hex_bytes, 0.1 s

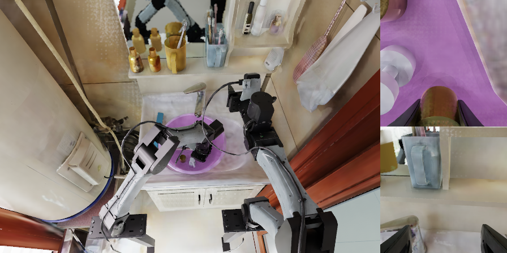R 158 536 520, -14 10 99, 99 0 14, 61. L 36 922 431, -2 100 2, 47 -1 88, 30. Camera 870, -2 83 55, 100 2 0

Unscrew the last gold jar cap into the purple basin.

80080080080080080060A8067FF7FE800800800FFF
